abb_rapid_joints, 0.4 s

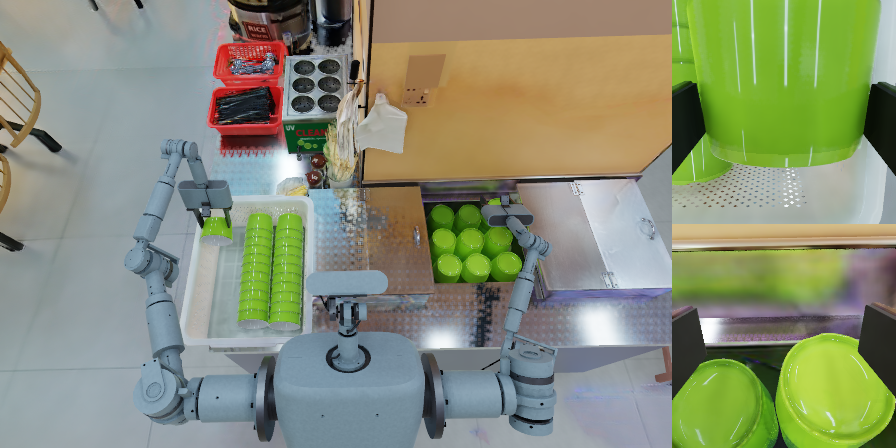R joints 161 -67 -74 -66 36 51 -29, 734 -585 97, 84 -1 -54, -1 -100 0, 87. L joints -34 67 -20 -36 105 -111 -12, 592 446 215, -26 1 -96, 1 100 1, 87. Camera -92 5 1427, 48 2 -88, -1 -100 -2
T_ROB_R: MoveAbsJ [161.4,-67.0,-74.2,-66.4,35.5,50.9,-29.3], vmax, fine, tool0;
T_ROB_R: g_MoveTo 87.1;
T_ROB_L: MoveAbsJ [-34.5,67.3,-19.9,-35.8,104.8,-111.2,-11.6], vmax, fine, tool0;
T_ROB_L: g_MoveTo 86.8;

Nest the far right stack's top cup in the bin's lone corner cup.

T_ROB_R: MoveAbsJ [161.3,-66.9,-74.2,-65.8,36.2,50.6,-29.9], vmax, fine, tool0;
T_ROB_R: g_MoveTo 81.8;
T_ROB_L: g_MoveTo 60.0;
